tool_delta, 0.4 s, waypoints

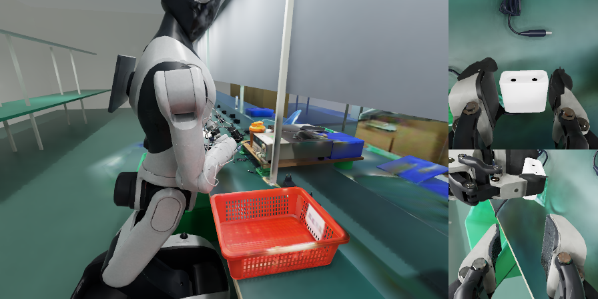R -7 420 1175, -5 38 92, 59 75 -28, 38. L 13 450 1258, 52 83 -21, 2 -25 -97, 44. Camera 520, 0 33 94, 100 0 0

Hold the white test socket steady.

R493498522501505506499 L498493492497510490456
